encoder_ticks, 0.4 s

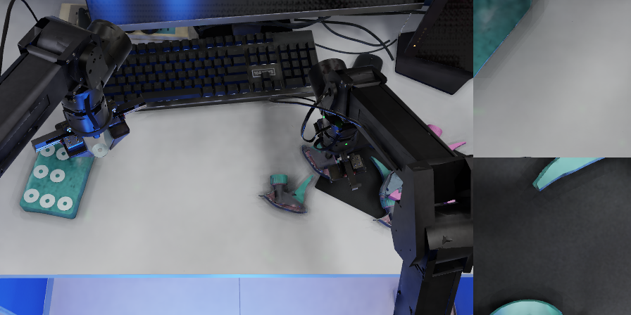R joints 10 119 90 -60 13 89, 395 -271 24, 2 -22 -97, -98 -18 2, 44. L joints -25 119 114 -83 -2 -52, 370 140 125, -1 2 -100, 46 -89 -2, 25. Camera -8 -12 870, 43 -8 -90, -3 -100 7
2167,3399,3076,1366,2195,3065,44,1769,3398,3340,1106,2030,1453,25

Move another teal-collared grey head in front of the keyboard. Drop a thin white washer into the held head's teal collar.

2167,3398,3072,1373,2194,3063,18,1769,3398,3340,1106,2030,1453,19
